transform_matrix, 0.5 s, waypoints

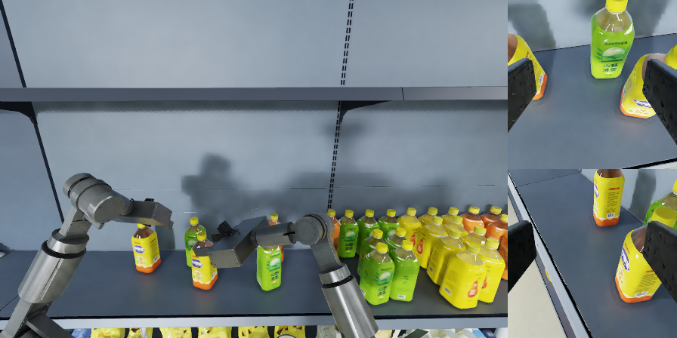R 590 124 276, 45 78 -43, 87 -50 0, 66. L 687 296 289, 71 -13 -69, -18 -98 0, 67. Base. Head 0 17. Camera 45 0 668, 96 -2 -29, -2 -100 0
right matrix: 0.213 0.866 0.453 0.590 0.371 -0.501 0.782 0.124 0.904 0.002 -0.428 0.276; gripper: 0.066
left matrix: 0.680 -0.176 0.712 0.687 -0.120 -0.984 -0.130 0.296 0.723 0.003 -0.691 0.289; gripper: 0.067
base: 0.000 0.000 0.000
head: 0.000 0.298

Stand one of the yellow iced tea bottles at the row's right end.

right matrix: 0.213 0.866 0.453 0.590 0.372 -0.501 0.782 0.124 0.904 0.001 -0.429 0.276
left matrix: 0.680 -0.177 0.711 0.687 -0.121 -0.984 -0.130 0.296 0.723 0.002 -0.691 0.288; gripper: 0.066
base: 0.025 -0.003 0.003
